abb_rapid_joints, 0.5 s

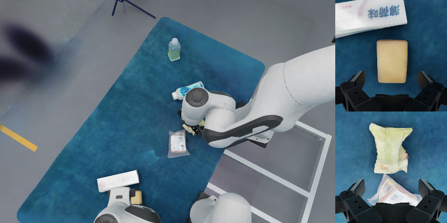R joints 14 -19 28 -172 25 151 86, 240 -70 102, -5 3 -100, -92 39 6, 85. L joints 10 -15 9 -168 5 154 29, 316 354 109, 0 0 -100, -86 -51 0, 85. Camera 241 163 989, 13 -27 -95, -89 -45 0
T_ROB_R: MoveAbsJ [13.6,-19.4,28.2,-171.7,25.5,150.7,85.5], vmax, fine, tool0;
T_ROB_R: g_MoveTo 84.9;
T_ROB_L: MoveAbsJ [10.3,-14.6,9.3,-168.2,5.2,153.9,29.4], vmax, fine, tool0;
T_ROB_L: g_MoveTo 84.8;

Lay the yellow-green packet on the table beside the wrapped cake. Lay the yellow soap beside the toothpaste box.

T_ROB_R: MoveAbsJ [14.6,-26.4,29.4,-172.8,24.6,146.7,88.4], vmax, fine, tool0;
T_ROB_R: g_MoveTo 85.0;
T_ROB_L: MoveAbsJ [10.4,-15.6,9.1,-168.2,5.4,152.7,29.0], vmax, fine, tool0;
T_ROB_L: g_MoveTo 85.0;
